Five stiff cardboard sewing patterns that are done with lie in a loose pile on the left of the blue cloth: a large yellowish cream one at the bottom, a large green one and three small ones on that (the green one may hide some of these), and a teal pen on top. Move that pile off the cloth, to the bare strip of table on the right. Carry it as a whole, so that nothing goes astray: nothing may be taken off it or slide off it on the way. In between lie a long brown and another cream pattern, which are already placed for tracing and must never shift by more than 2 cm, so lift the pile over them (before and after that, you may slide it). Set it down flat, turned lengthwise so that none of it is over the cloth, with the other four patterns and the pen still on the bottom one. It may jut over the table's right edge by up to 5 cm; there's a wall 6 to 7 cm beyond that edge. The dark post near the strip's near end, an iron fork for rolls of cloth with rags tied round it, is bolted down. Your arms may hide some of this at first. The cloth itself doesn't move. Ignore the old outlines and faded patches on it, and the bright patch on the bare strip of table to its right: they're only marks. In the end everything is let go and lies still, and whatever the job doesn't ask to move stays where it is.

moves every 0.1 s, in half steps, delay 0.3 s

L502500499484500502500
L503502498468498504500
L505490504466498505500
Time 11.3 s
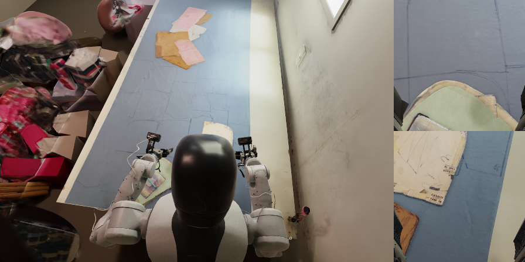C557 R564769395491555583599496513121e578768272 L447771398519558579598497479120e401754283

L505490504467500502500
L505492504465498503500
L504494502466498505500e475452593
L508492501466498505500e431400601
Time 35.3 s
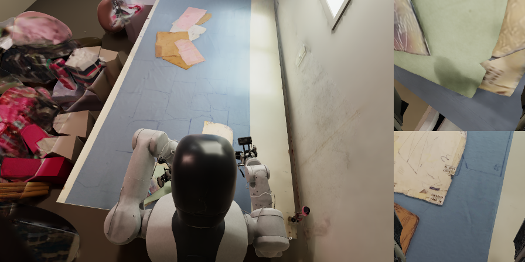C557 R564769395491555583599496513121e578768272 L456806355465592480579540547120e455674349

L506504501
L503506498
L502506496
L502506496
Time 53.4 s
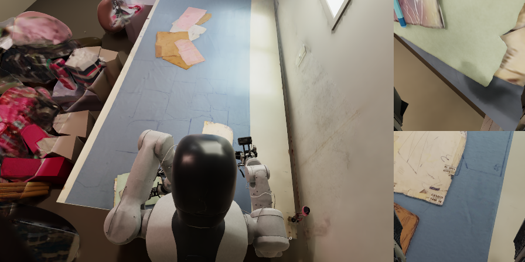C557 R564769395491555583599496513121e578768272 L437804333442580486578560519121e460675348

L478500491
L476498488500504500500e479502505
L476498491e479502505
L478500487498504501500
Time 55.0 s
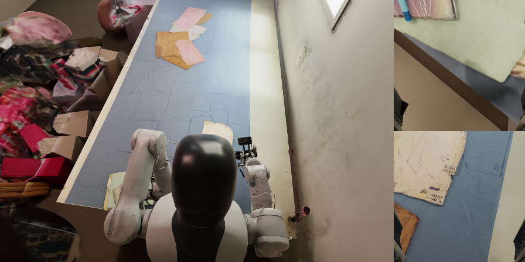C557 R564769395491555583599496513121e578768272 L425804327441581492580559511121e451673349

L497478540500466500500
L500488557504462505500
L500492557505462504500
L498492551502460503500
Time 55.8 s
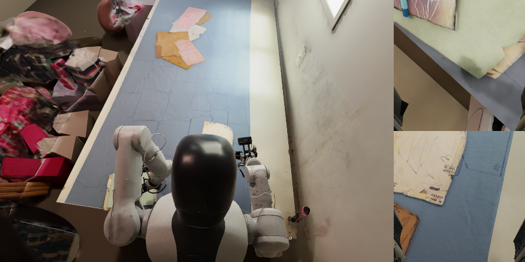C557 R564769395491555583599496513121e578768272 L427799338457587474575550544121e440666348

L495500541504460499500
L496502538503462498500e502510503
L495502536503462498500e511512504
L490504537503464500500
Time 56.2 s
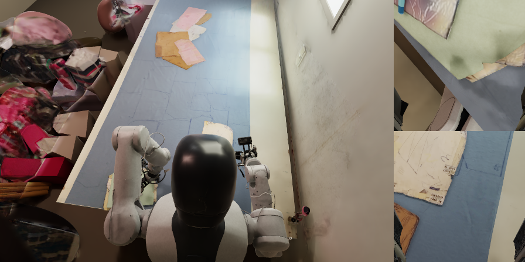C557 R564769395491555583599496513121e578768272 L427798346465587466560549563121e439667348

L489504536503462500500
L492506533504462499500
L492508533504462499500e503520508
L494506519502478499500e516514505
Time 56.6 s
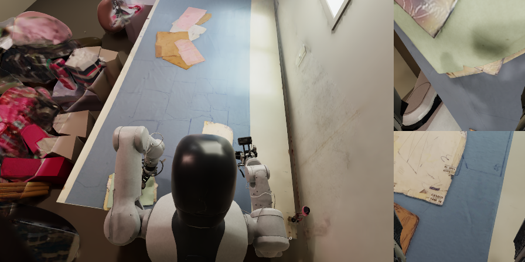C557 R564769395491555583599496513121e578768272 L426799352477588458541548578121e438669349

L491504519501482502500
L496504518500478500500
L493504520502478499500
L495504514502486499500e512510503
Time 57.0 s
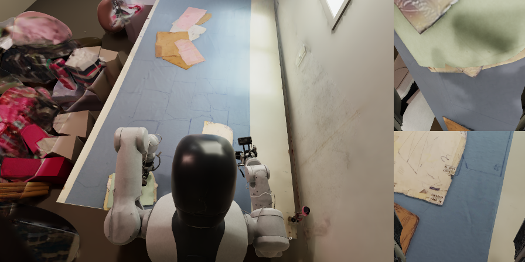C557 R564769395491555583599496513121e578768272 L425800357486589456525546585121e438672350

L497504510503488500500e520510503
L497504512501486502500
L494504515501482502500
L495506516502482499500
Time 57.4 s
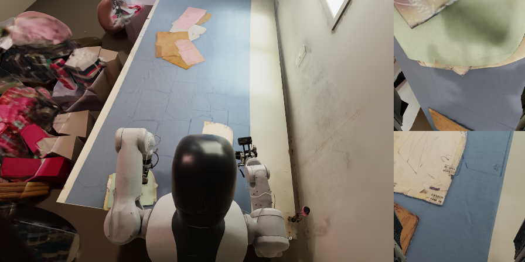C557 R564769395491555583599496513121e578768272 L425800359492589455515545588121e437674351

L494504509500488500500
L498502504e511506502
Le516502501
hold
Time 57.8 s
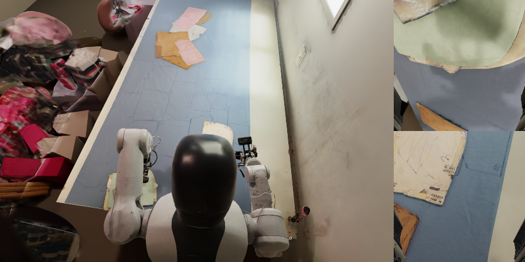C557 R564769395491555583599496513121e578768272 L424801362497589455505545589121e438676352

hold
L502500503
hold
hold
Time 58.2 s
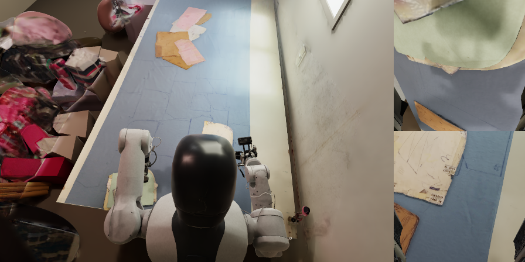C557 R564769395491555583599496513121e578768272 L424801362498589455503545589121e439677352

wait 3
L492504503
L486508508497500500500
L479512508
L482514509
L486512505e508518504
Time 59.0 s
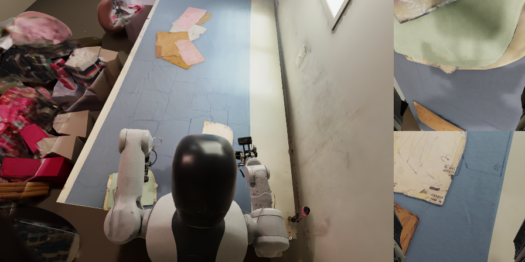C557 R564769395491555583599496513121e578768272 L423802363497589454504546589121e439679352

L491512502e515518504
L490512500
L494508499
L497506500
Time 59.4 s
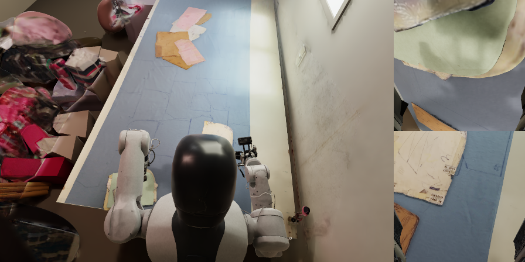C557 R564769395491555583599496513121e578768272 L421804364498589454504546589121e438682353

L498506501
L498506501
L499506498e516510501
L499504498e518508501
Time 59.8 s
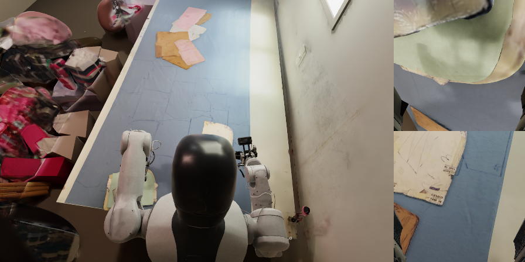C557 R564769395491555583599496513121e578768272 L420806364498589454504546589121e439684353

L496504498
L497502500
L498504501
hold
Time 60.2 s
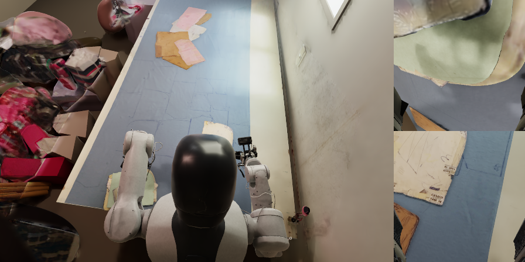C557 R564769395491555583599496513121e578768272 L420807364498589454503546589121e441685353

hold
L499504498
L499504498
L499504498
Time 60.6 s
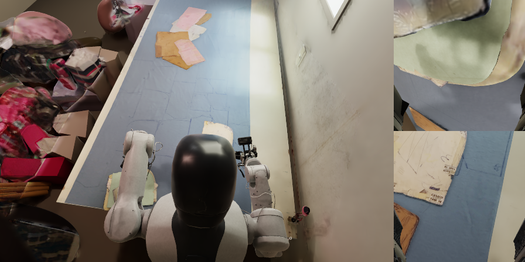C557 R564769395491555583599496513121e578768272 L420807364498589454503546589119e441686353

L497504500
L497504500
L499504498
L499504498
L497504500
L497504500
L499504498
L499504498
L497500500
L497498500
L498498494
L498498491
L499498488
L499498488e517496500
L498498491e517498500
L496498495
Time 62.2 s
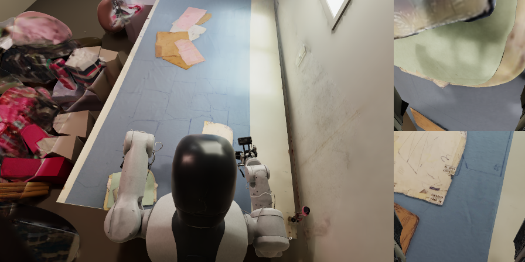C557 R564769395491555583599496513121e578768272 L420807363498589454504546589120e441685353

hold
hold
hold
L499500496500502500500
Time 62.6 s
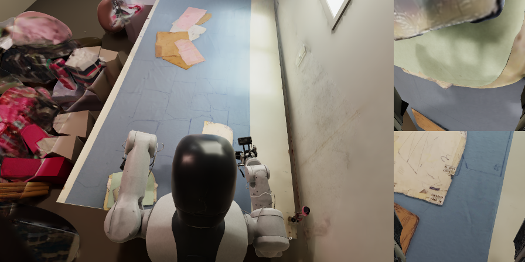C557 R564769395491555583599496513121e578768272 L420807362498589454504546589120e443685353

L501500494
L500498490500504500500
L499498486
L500498480498506501500
L502498476498506501500
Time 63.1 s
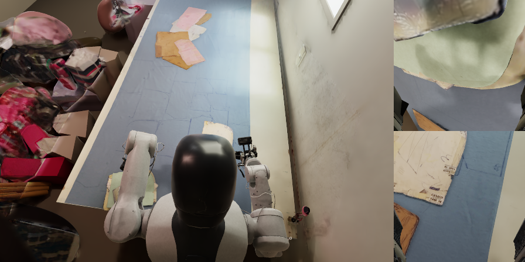C557 R564769395491555583599496513121e578768272 L420807361497589454505546589120e444684353

L504500475500508500500
L501500474500506500500
L501498474498506501500
L501498477
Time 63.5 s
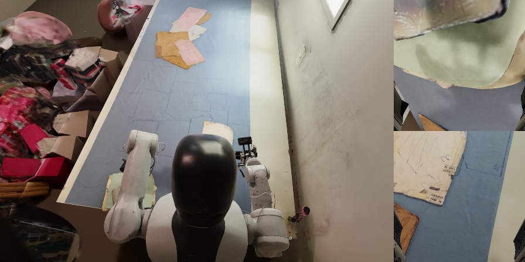C557 R564769395491555583599496513121e578768272 L420807358495589454508546589121e445683353

L501498482497504500500
L500500483499504498500
L501500482500504500500
L501500484
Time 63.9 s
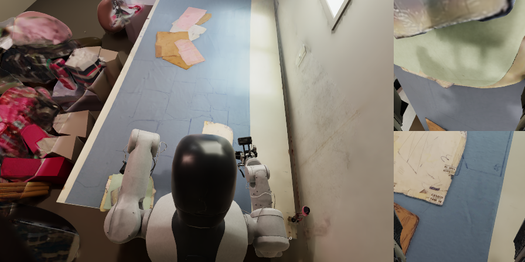C557 R564769395491555583599496513121e578768272 L420807354493589454511546588121e447681352

L502500486497502500500
L502500489
L503500490
L502500493
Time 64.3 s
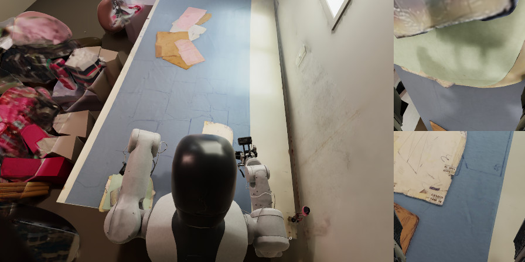C557 R564769395491555583599496513121e578768272 L420807352492589455513546588121e447680352

L501500494
L501500494
L502500496
L502502496
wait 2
L501500494498502501500
L500500493497504500500
L499498488496506501500
L498498484496506501500
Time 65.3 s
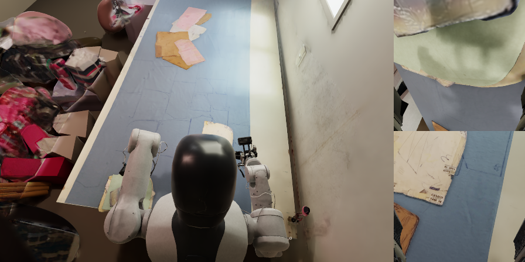C557 R564769395491555583599496513121e578768272 L420806351492589454514546588121e448680352

L496498478496510501500
L495498476494510502500
L497498475494510502500
L495500476496512501500
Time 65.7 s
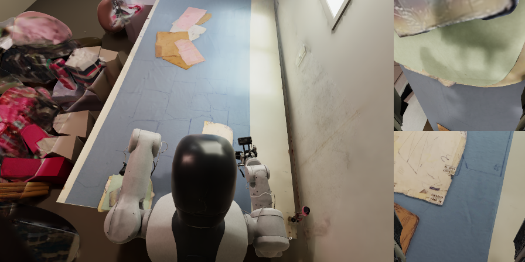C557 R564769395491555583599496513121e578768272 L419806349489588453518548586121e449679352

L497500475497510500500
L497500475497506500500e493490500
L498500477498506501500e490492500
L499502481
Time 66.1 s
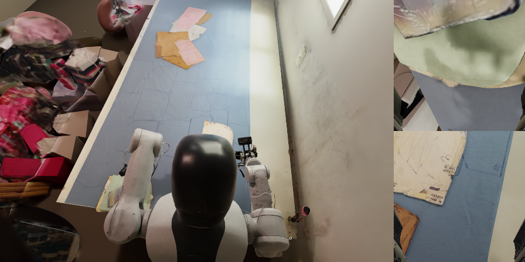C557 R564769395491555583599496513121e578768272 L418806345485587452524550583121e450679351

L499500481499504498500
L498500484
L499500486
L498502491500502500500
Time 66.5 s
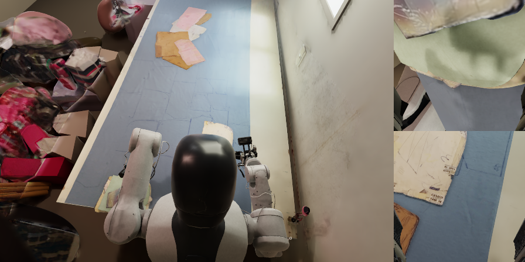C557 R564769395491555583599496513121e578768272 L417806342483586453527550582121e449677351

L498502494
L499500496
L499500496
L499500496
